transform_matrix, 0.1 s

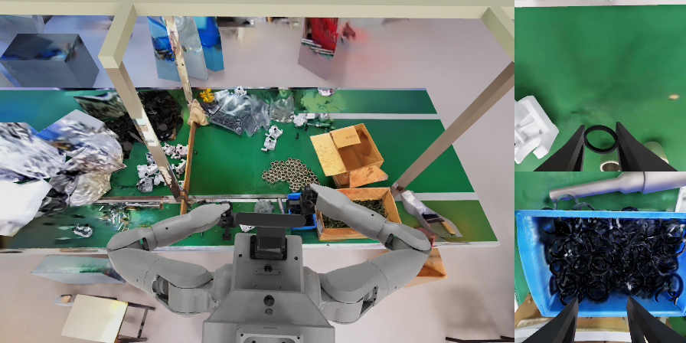R 459 -214 105, 1 0 -100, 100 8 1, 44. L 386 170 39, 1 -3 -100, -4 100 -3, 27. Camera -108 38 1422, 51 0 -86, 3 -100 2
right matrix: -0.080 0.997 0.012 0.459 0.997 0.080 0.002 -0.214 0.001 0.012 -1.000 0.105; gripper: 0.044
left matrix: -0.999 -0.043 0.012 0.386 -0.044 0.999 -0.031 0.170 -0.011 -0.031 -0.999 0.039; gripper: 0.027

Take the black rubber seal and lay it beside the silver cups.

right matrix: -0.081 0.997 0.005 0.459 0.997 0.081 0.006 -0.214 0.006 0.005 -1.000 0.105
left matrix: -0.999 -0.037 -0.008 0.382 -0.037 0.999 -0.010 0.170 0.009 -0.009 -1.000 0.027; gripper: 0.020
